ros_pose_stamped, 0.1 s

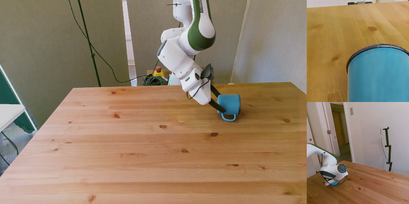R 491 93 43, 19 70 -68, 97 -26 0, 84. Camera 1097 -179 480, -83 -1 -56, 2 100 -5
pose: {position: {x: 0.4910, y: 0.0934, z: 0.0433}, orientation: {x: -0.729, y: -0.558, z: -0.314, w: 0.243}}
gripper: {position: 0.0844}

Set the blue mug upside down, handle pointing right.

pose: {position: {x: 0.4894, y: 0.0939, z: 0.0452}, orientation: {x: -0.728, y: -0.557, z: -0.316, w: 0.244}}
gripper: {position: 0.0836}
